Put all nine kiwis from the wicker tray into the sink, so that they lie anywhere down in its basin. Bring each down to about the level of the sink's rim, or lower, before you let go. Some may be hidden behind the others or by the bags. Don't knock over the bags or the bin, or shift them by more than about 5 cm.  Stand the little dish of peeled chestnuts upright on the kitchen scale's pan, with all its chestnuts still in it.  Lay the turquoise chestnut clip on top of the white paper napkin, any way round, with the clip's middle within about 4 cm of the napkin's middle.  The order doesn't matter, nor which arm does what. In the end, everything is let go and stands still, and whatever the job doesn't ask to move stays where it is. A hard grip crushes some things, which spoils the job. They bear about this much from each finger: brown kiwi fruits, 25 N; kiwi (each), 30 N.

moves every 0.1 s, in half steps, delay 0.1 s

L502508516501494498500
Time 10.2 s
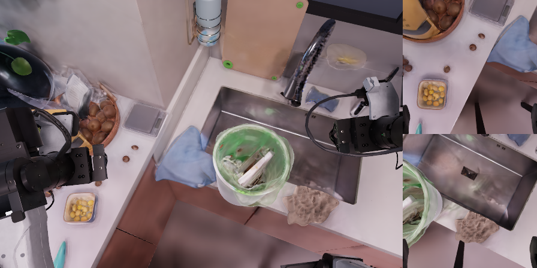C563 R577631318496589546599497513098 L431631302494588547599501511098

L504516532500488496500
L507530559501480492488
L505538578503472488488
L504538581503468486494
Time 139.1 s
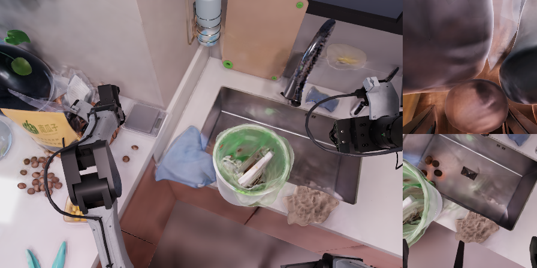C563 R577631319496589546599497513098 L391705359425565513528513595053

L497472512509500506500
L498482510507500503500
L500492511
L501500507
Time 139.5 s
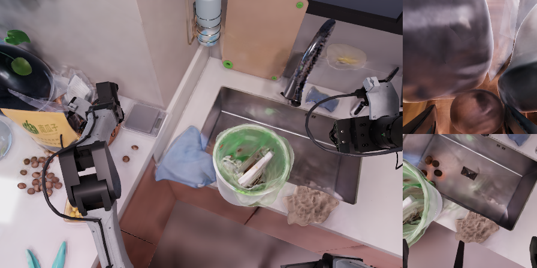C563 R577631319496589546599497513098 L390701359424563514527511596053

L500502506
L500504504
L501504503
L501504503
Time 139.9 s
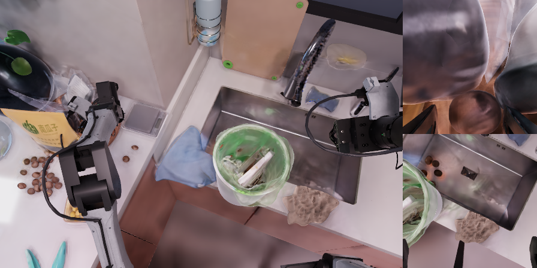C563 R577631319496589546599497513098 L390700360424563515527510596053

L500504500
L500506500
L500506500
L500506500
L500506500
L500506500
L500504500
L500504500
L500504500
L500504500
L502504501
L499512502
L497518501498498499500
L496522500
L494530500494498498500
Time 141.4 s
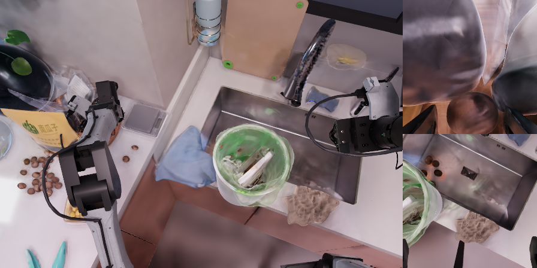C563 R577631319496589546599497513098 L390700361423562516527509596053

L493542495492498499500
L496548494490498498500
L497544490490498498500
L499536493492498499500
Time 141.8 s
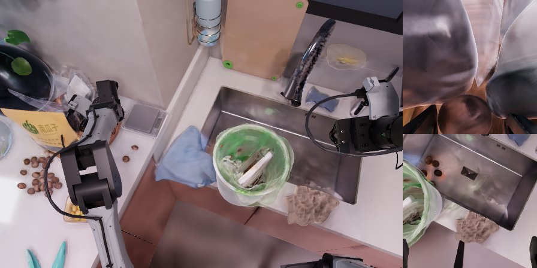C563 R577631319496589546599497513098 L390701362424562516527509596053

L499528491494498500500
L499524491494498500495
L499524491494498500495
L497526490494498500495
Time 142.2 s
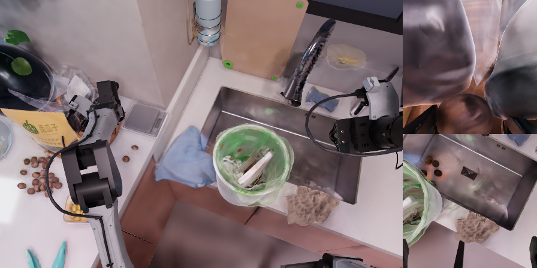C563 R577631319496589546599497513098 L390702362424563516527509596050

L499522491494498500495
L499516491496498499495
L498506495498498499495
L499498497500498500495
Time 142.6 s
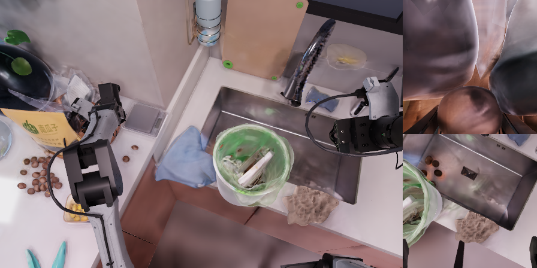C563 R577631319496589546599497513098 L390706361424564514527512596044

L498498499500500500495
L498498499500500500495
L498498499500500500509
hold
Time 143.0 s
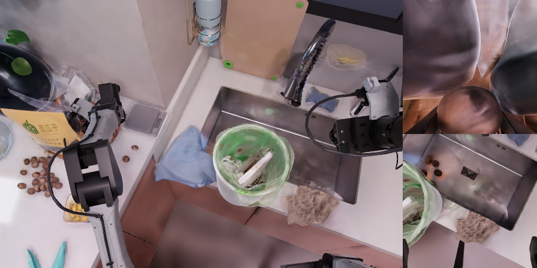C563 R577631319496589546599497513098 L390706361424564513527512596043

hold
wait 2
L503482499500500500507
L506466496
L516448493
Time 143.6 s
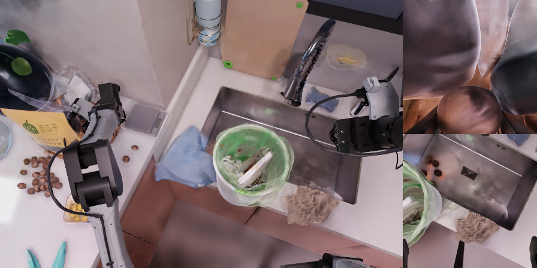C563 R577631319496589546599497513098 L390706361424564513527512596043

L525430493
L535410488
L543392489507500503500
L552370495509502504500
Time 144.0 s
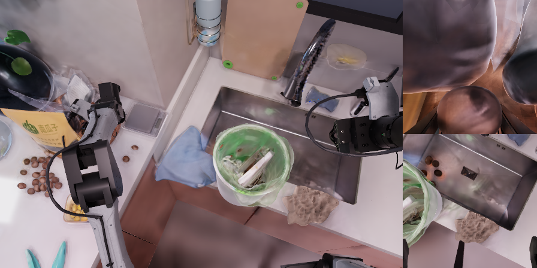C563 R577631319496589546599497513098 L392703358425565510526516595043

L554362494509502504500
L566384492507506505500
L575404489505508504500
L587422488505512504500
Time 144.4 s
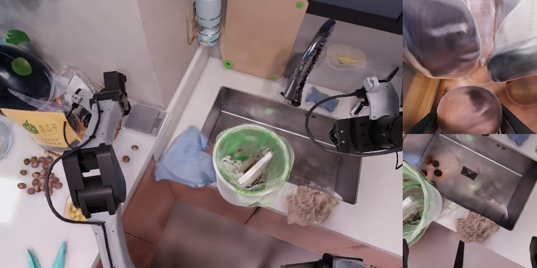C563 R577631319496589546599497513098 L400689359425565514529513595043

L568444486503508503500
L569458485500512504500
L572462488500516504500
L581462485500522504500
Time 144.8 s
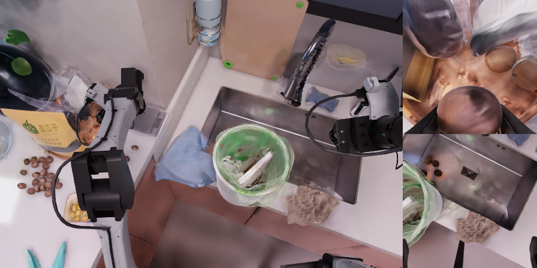C563 R577631319496589546599497513098 L413685358427565519536514592043

L561456492505518504500
L570456502507528503500
L572462508508536501500
L562470506508532501500
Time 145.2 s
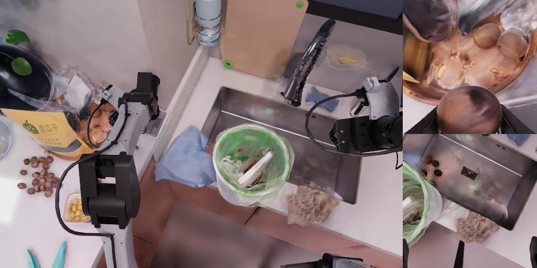C563 R577631319496589546599497513098 L424684357429565525546517587043

L571472511509540499500
L583476518509548499500
L592480518505554498500
L596480524508558497500
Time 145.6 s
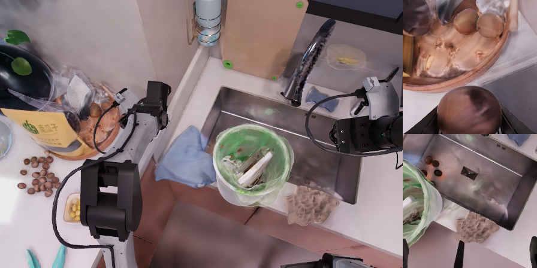C563 R577631319496589546599497513098 L433686356434566536561519577043

L595480527509560495500
L591482526509562495500
L590480528509562495500
L592480529510564496500
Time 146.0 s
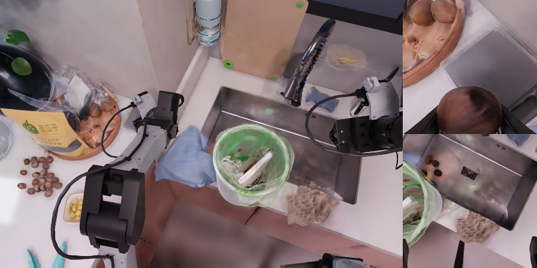C563 R577631319496589546599497513098 L445689357447569550580520557043

L596482530511564494500
L598486529511564494500
L599488532511564494500
L602490530509566493500
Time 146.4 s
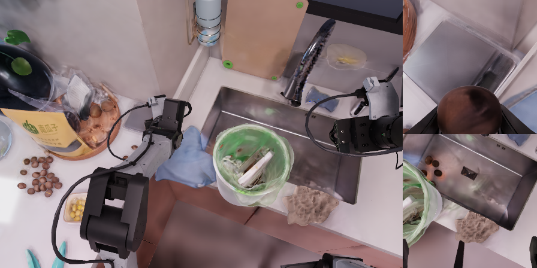C563 R577631319496589546599497513098 L455693358461571559591520535043

L604496531509566493500
L604506531509566493500
L605522529507566492500
L605540527505566493500
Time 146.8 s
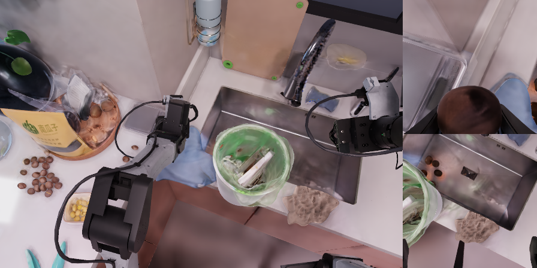C563 R577631319496589546599497513098 L469695362484571568598518505043

L581534518504550495500
L582532520504550495500
L586526526507552494500
L579516528509546493500
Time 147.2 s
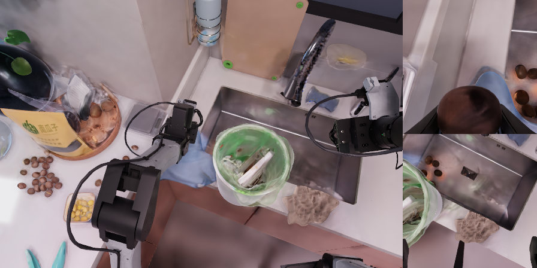C563 R577631319496589546599497513098 L478704364500574567597516482043

L584520532509548493500
L588522533510550491500
L584514538512546492500
L585524534510546491500
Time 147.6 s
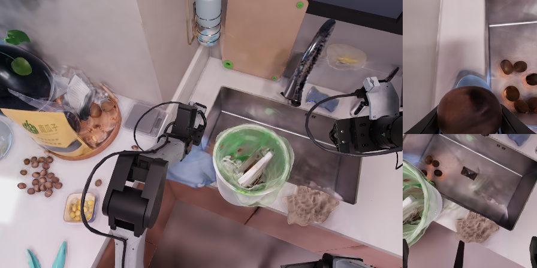C563 R577631319496589546599497513098 L486712367512576564592515464043

L589530531510548491500
L586528533510548491500
L589534530508548490500
L589536530508550490500
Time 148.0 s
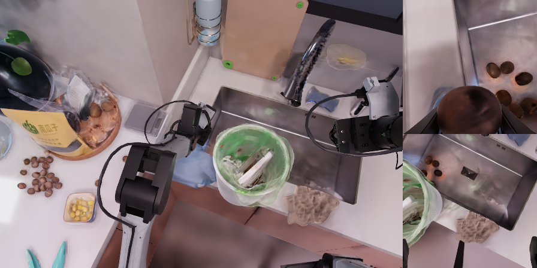C563 R577631319496589546599497513098 L494721371524576560584513448043

L586532526508548490500
L587540520506550491500
L587548514503550493500
L585548513501550492500
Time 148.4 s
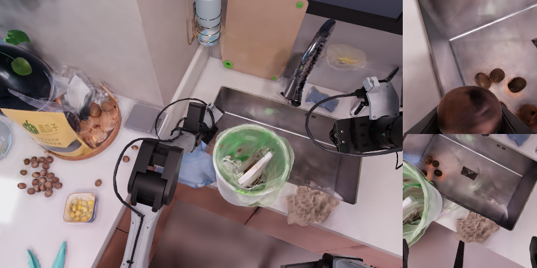C563 R577631319496589546599497513098 L503729376536575555574513434043

L581554507500546494500
L574554499500540494500
L566550496501536492500
L561542492501532492500
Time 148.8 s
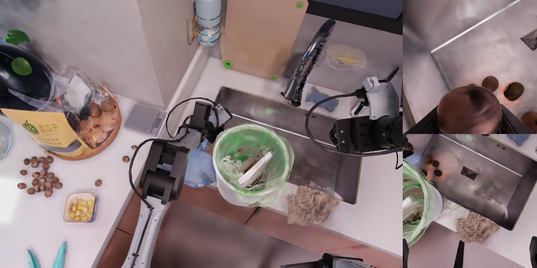C563 R577631319496589546599497513098 L511739380545575548562512422043

L552528493501526492500
L547516495502522490500
L543510496502518490500
L541508495504516491500
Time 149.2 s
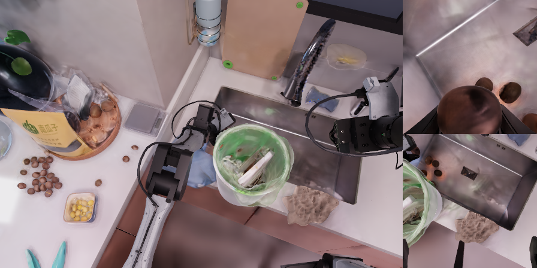C563 R577631319496589546599497513098 L515747380549576543556511418043

L538510492504516491500
L538510492504514491500
L539508494504514491500
L538506496504514491500
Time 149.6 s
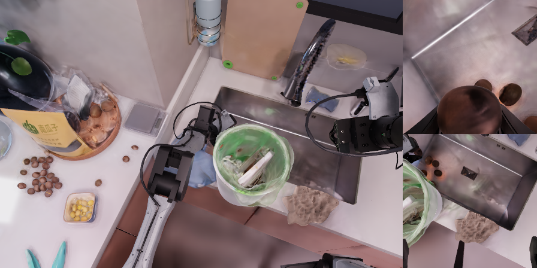C563 R577631319496589546599497513098 L516750380550576542554511417043

L536500495504514491500
L535496495504514491500
L531492493502512490500
L531490493504512491500
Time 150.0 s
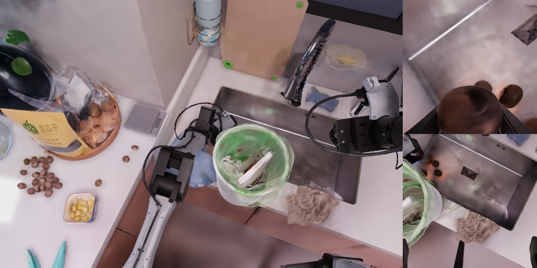C563 R577631319496589546599497513098 L517752381550576542553511416043

L531490493504512491500
L531490493504512491500
L528490494503510493500
L520492497503506493500
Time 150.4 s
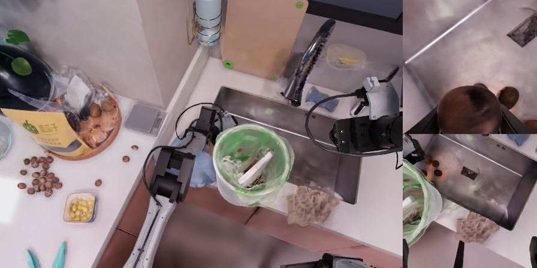C563 R577631319496589546599497513098 L519751380553575540551510415043

L510492502504504495500
L502496505
L496500505
L495502502
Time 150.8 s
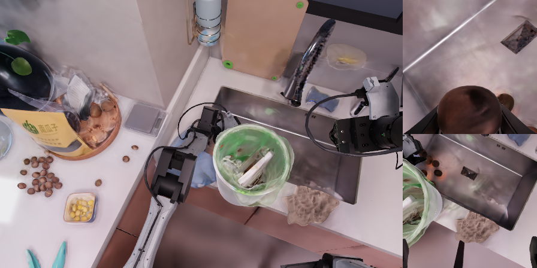C563 R577631319496589546599497513098 L522750379556572540549510413043

L495502502
L496502500
hold
L497502501499498502516
L498502499499498502516
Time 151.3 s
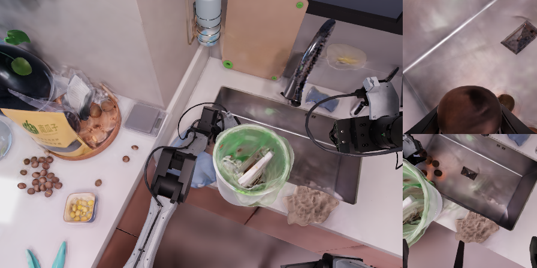C563 R577631319496589546599497513098 L522750379556572540549510413045

L498502499499498502510
hold
L496502500
L496502499
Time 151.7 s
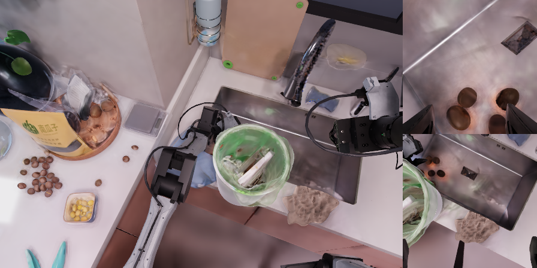C563 R577631319496589546599497513098 L522750380556572540549510413058

L494484500
L490464503
L480422503498496499500
L472374506501492498500
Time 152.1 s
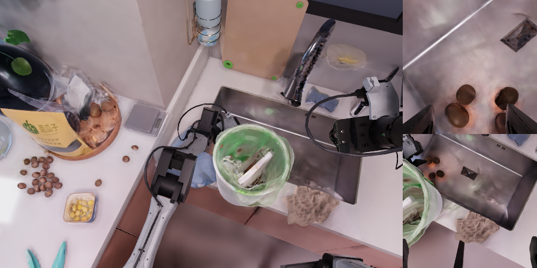C563 R577631319496589546599497513098 L521752378555574539549509413058

L449330509505480493500
L460344525510480491500
L444350521511470489500
L431370506509462489500
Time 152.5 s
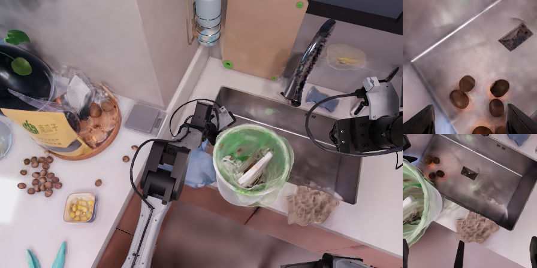C563 R577631319496589546599497513098 L515735377553573542555508417058

L408380478500454489500
L400362486503448486500
L431376511512460487500
L430370513513458488500
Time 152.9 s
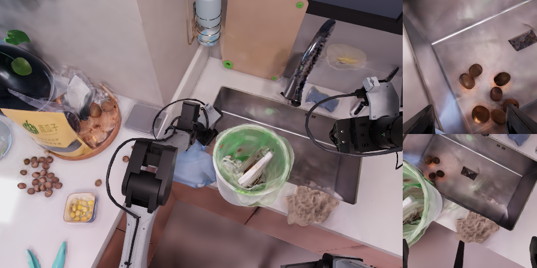C563 R577631319496589546599497513098 L501723371546574549571503429058

L426380502512456487500
L406384482503448486500
L399378489506444485500
L393378498508440486500
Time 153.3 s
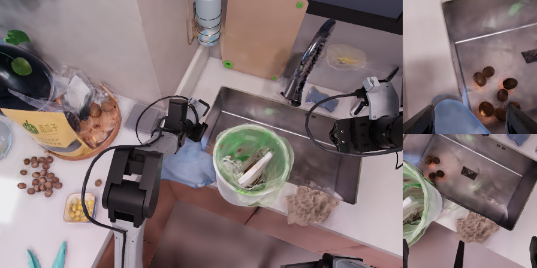C563 R577631319496589546599497513098 L490709369538571559584501446058

L397394499506440485500
L401410494503442486500
L403426493502442486500
L403438489499442487500
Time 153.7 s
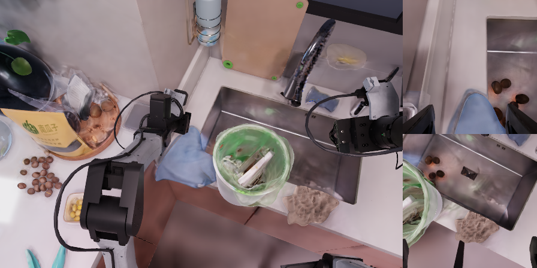C563 R577631319496589546599497513098 L474695370524567570596497471058

L429454489500456489500
L429458489498456488500
L425460489498454488500
L412458493498446488500
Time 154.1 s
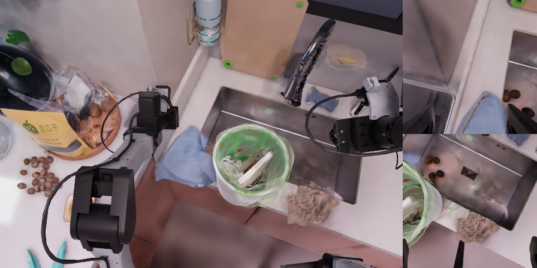C563 R577631319496589546599497513098 L464690370511567573599491493058

L404454498501442487500
L404450502503440488500
L405446507505440487500
L405448507506440490500
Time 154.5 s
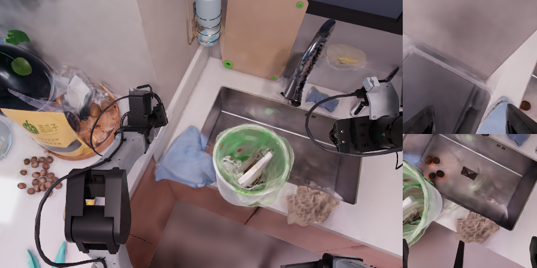C563 R577631319496589546599497513098 L451690369496569572597486519058

L406456503504440489500
L406468497503438488500
L405480494499438487500
L407496490496438488500
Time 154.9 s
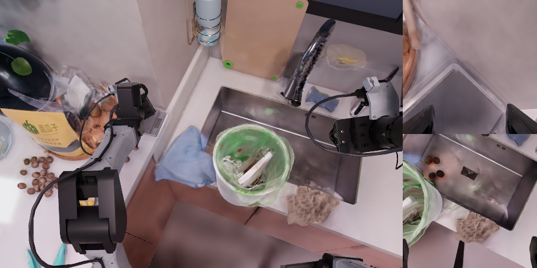C563 R577631319496589546599497513098 L438684371480568571587479544058

L406508486494438487500
L407516480492438488500
L408516478492440488500
L432510481494454493500
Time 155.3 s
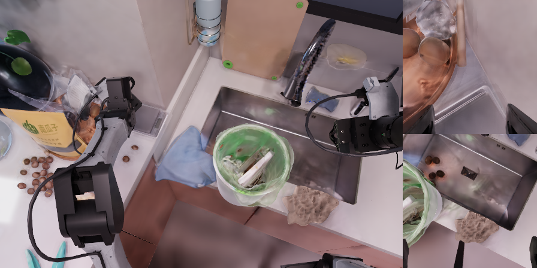C563 R577631319496589546599497513098 L425684371466570563570474566058

L437510479494458493500
L446512478494460493500
L445510480496462494500
L454508479495470496500
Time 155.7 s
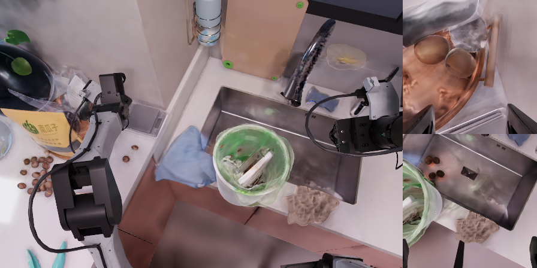C563 R577631319496589546599497513098 L417685371459572555555472579058

L457508478494472498500
L464506481494476500500
L466506484494476500500
L466506482494478500500
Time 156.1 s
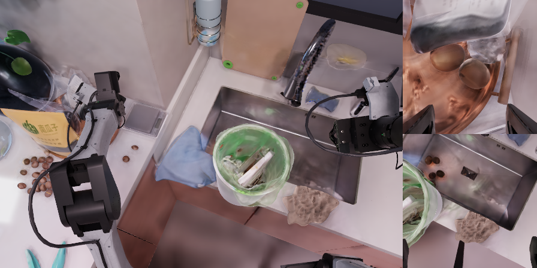C563 R577631319496589546599497513098 L412686370455574550545470584058

L466506482494480500500
L467506480494480500500
L466506482496480500500
L473504482495484502500
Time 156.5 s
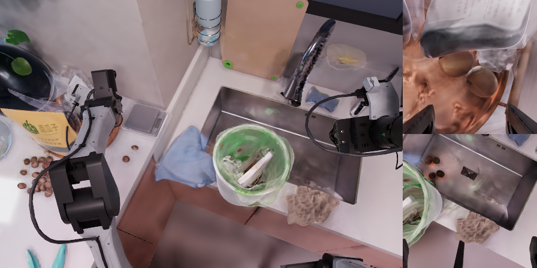C563 R577631319496589546599497513098 L409687369453575546538470587058

L479504483495488502500
L484502485495490502500
L487500488495492502500
L487498488496492505500
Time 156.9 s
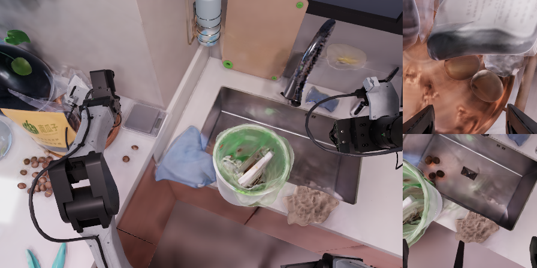C563 R577631319496589546599497513098 L407688368452576545535470589058

L486500488494494504500
L487500488496494505500
L492500493
L495500496
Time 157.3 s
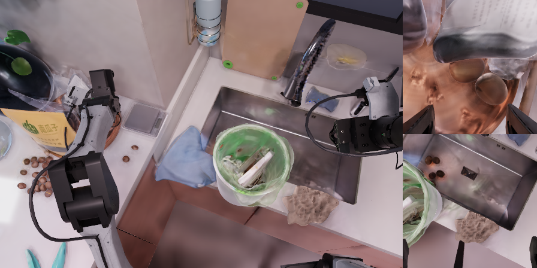C563 R577631319496589546599497513098 L406687367450576542533472590058

hold
hold
hold
hold
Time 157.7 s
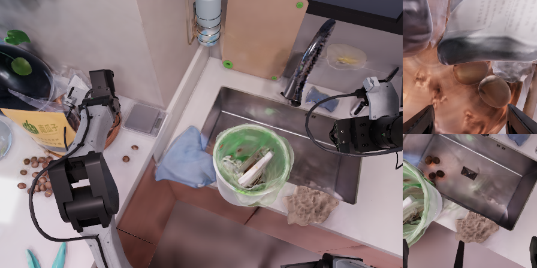C563 R577631319496589546599497513098 L406687367449575541533473591058

L493512508
L483524515501502498500
L471544525
L464552531501504498500
L468546530503508499500
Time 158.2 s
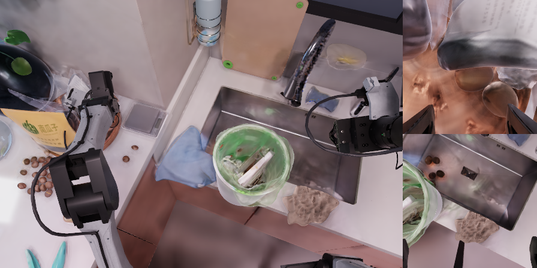C563 R577631319496589546599497513098 L403691368448576540531474591058

L477534531503508499496
L485522533505510498500
L488512536507508499500
L491514529505508498500
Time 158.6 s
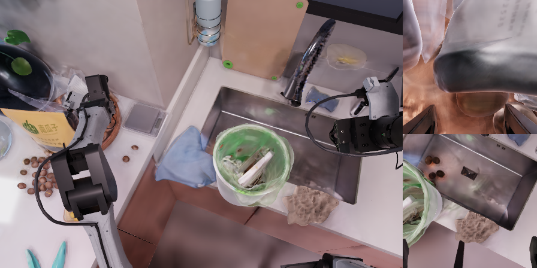C563 R577631319496589546599497513098 L397700371448576539531475592055

L493514523505508498500
L494514519503508499500
L495514517503506499500
L494516515501506498500
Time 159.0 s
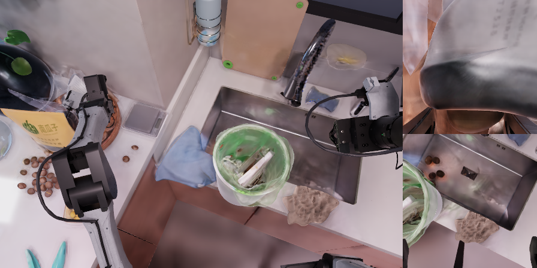C563 R577631319496589546599497513098 L396701373449576540532473591055

L494518515
L497516512501506498500
L503512510501506498495
L506510507501506498495
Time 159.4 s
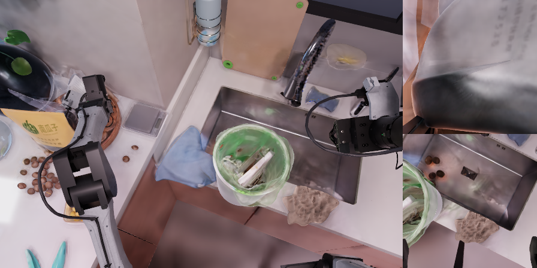C563 R577631319496589546599497513098 L394703375448575541532473591054

L507508505499506497495
L507510505499506497495
L507510503499506497495
L507510503499506497495
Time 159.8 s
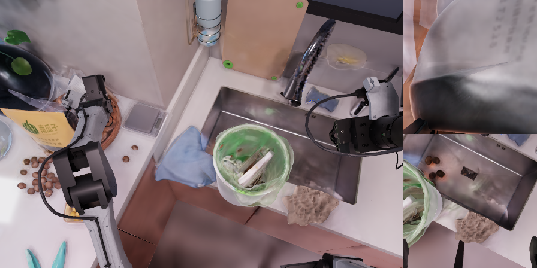C563 R577631319496589546599497513098 L394703375448575541533473591049

L507510503500504496495
L507510503500504496508
L506508500
L506508500
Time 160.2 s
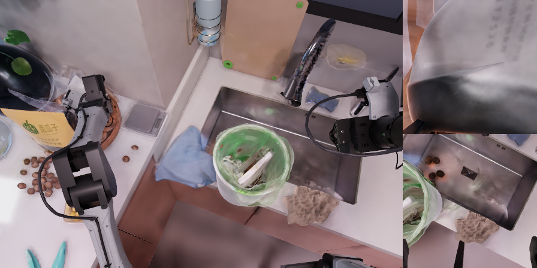C563 R577631319496589546599497513098 L394703376449575542534473590048

L504508500
L504508500
L504508500
L504508500
L503508499
L503508499
L503508499
L503508499
L503506499
L503506499
L504492495
L508476490
L516460481
L524444473
L535430460
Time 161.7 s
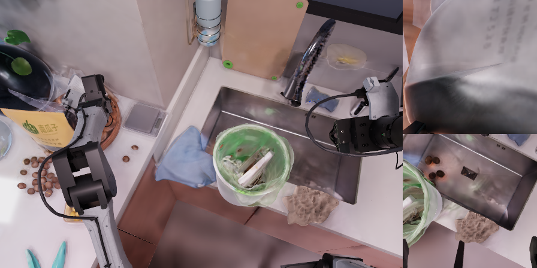C563 R577631319496589546599497513098 L394703376450575542534472590048

L545416451
L543388457
L535360471506498507500
L540346486513504512500
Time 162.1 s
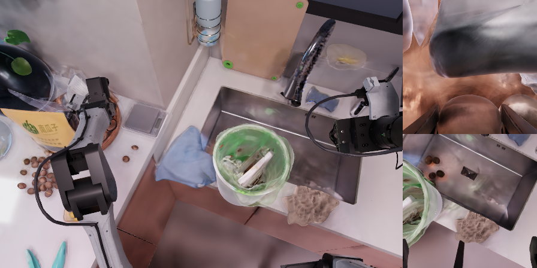C563 R577631319496589546599497513098 L402702369455581538535477591048

L521358491516502513500
L533364492517508516500
L538380492515512517500
L556394490514520519500
